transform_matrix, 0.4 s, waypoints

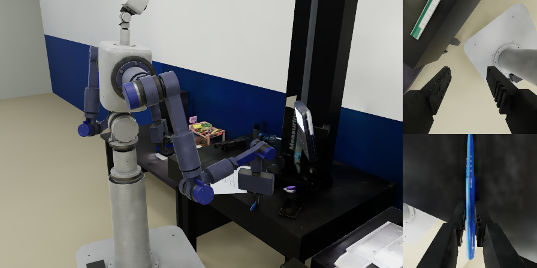R 474 -288 15, 11 11 -99, 68 -73 0, 10. L 208 237 102, 12 -8 -99, -57 -82 0, 38. Base. Camera -280 -1500 845, 36 87 -34, 93 -38 0
right matrix: 0.720 0.685 0.112 0.474 0.676 -0.729 0.108 -0.288 0.156 -0.002 -0.988 0.015; gripper: 0.010
left matrix: 0.813 -0.569 0.122 0.208 -0.562 -0.823 -0.084 0.237 0.149 0.000 -0.989 0.102; gripper: 0.038
base: 0.000 0.000 0.000

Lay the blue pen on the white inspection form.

right matrix: 0.719 0.687 0.107 0.471 0.678 -0.727 0.109 -0.286 0.153 -0.006 -0.988 0.038; gripper: 0.000
left matrix: 0.813 -0.569 0.124 0.208 -0.563 -0.822 -0.084 0.237 0.150 -0.001 -0.989 0.102
